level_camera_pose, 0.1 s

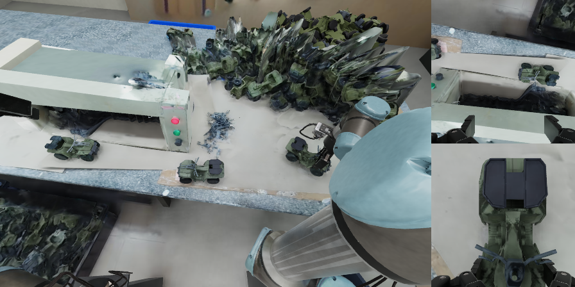R 436 680 361, 0 100 0, 59 -1 80, 76. L -409 313 263, -3 88 48, -100 0 -6, 88. Camera 753, 2 84 54, 100 -3 0
R609670340500600500559499580076 L398578316497588548400500494088

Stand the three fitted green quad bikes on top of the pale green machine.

R594670342500600500575499566036
